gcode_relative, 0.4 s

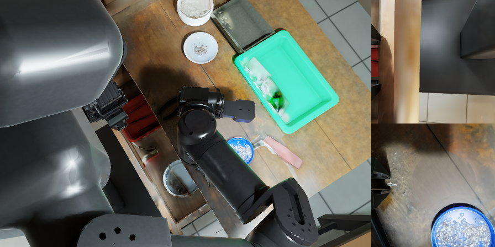R 278 -45 18, 0 0 -100, -59 -81 0, 14. L 94 109 -63, 1 0 -100, -3 100 0, 41. Camera 126 -227 961, 13 21 -97, 85 -52 0

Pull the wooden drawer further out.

T1 G91 G1 X0.3 Y0.6 Z-5.3 A0.0 B0.0 C-0.6 S12.6
T2 G91 G1 X-0.9 Y-0.4 Z-0.1 A0.0 B0.0 C0.0 S40.2
